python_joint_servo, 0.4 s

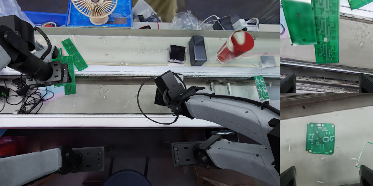R joints 31 87 26 -13 16 40, 232 -143 93, 37 -9 -93, -19 -98 2, 75. L joints 10 89 61 -57 1 4, 276 278 201, 9 -1 -100, 12 -99 2, 72. Camera 65 10 684, 30 -5 -95, -5 -100 3
right.servo_j([0.540, 1.516, 0.461, -0.234, 0.275, 0.691])
right.gripper.move(0.075)
left.servo_j([0.181, 1.550, 1.065, -0.997, 0.026, 0.065])
left.gripper.move(0.072)

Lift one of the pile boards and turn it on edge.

right.servo_j([0.576, 1.690, 0.435, 0.025, 0.354, 0.777])
left.servo_j([0.173, 1.619, 1.032, -0.952, 0.012, 0.035])
left.gripper.move(0.071)
